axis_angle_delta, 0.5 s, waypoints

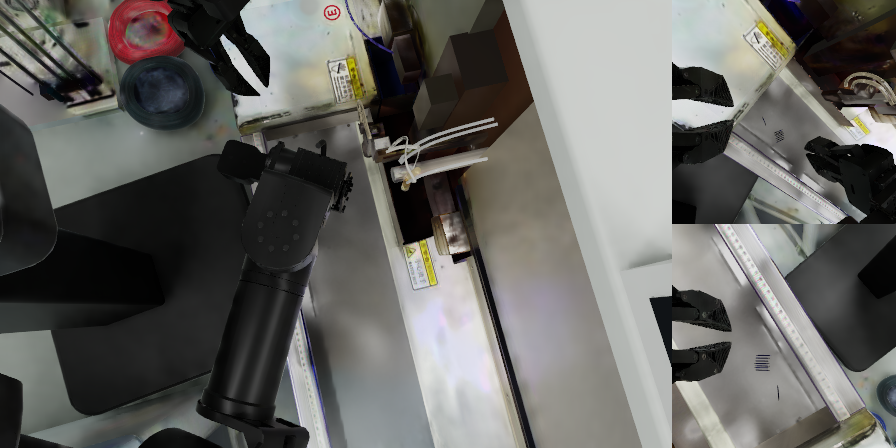R 306 -85 63, 1 1 -100, 63 78 1, 14. L 282 123 144, 27 -46 -85, -84 -54 3, 17. Camera 280 -243 887, 6 15 -99, 94 -34 0

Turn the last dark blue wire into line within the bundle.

right position: -1.4 -12.5 3.7; rotation: -0.99 -0.13 -0.05 0.5; gripper: 1.5
left position: 2.7 -7.0 -4.4; rotation: 0.44 0.05 -0.90 44.0; gripper: 1.5
